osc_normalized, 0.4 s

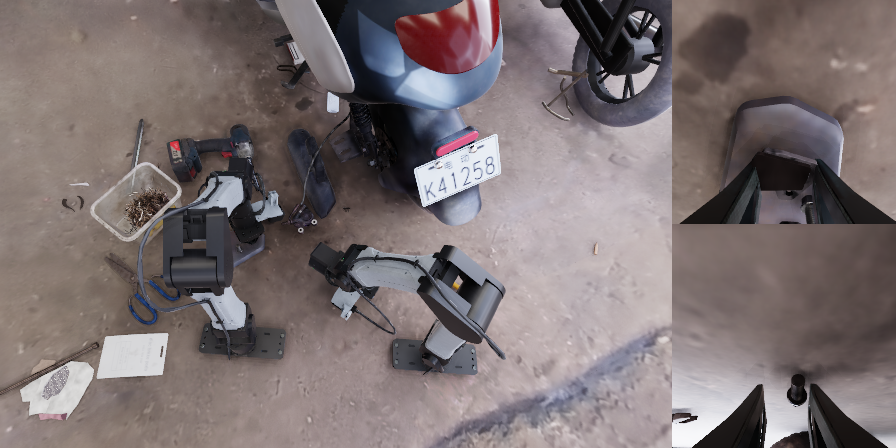R 189 -62 22, 39 -27 -88, 52 86 -4, 29. L 270 258 37, -1 1 -100, -81 -59 1, 34. Camera -149 18 952, 46 1 -89, 7 -100 2

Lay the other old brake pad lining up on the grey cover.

[-0.001, -0.001, -0.004, 0.003, 0.006, -0.002, 0.52, 0.001, 0.000, 0.004, -0.001, -0.006, -0.002, -0.01]
